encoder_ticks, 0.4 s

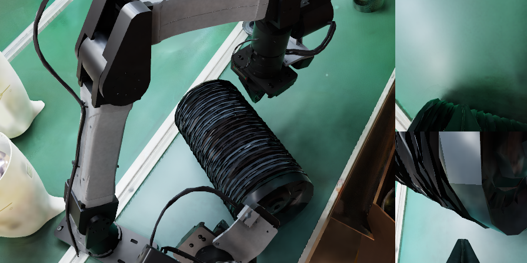R joints 94 146 126 -38 49 100, 85 193 75, 73 39 -55, -5 -78 -62, 0. L joints -28 121 101 -78 -12 -7, 345 254 72, -3 25 -97, -39 -89 -22, 0. Camera -114 -41 706, 43 45 -78, 48 -85 -22
3118,3709,3476,1615,2608,3181,0,1725,3430,3193,1166,1913,1974,0

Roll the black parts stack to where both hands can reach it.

3098,3672,3388,1661,2595,3184,0,1733,3374,3096,1201,1922,1981,0
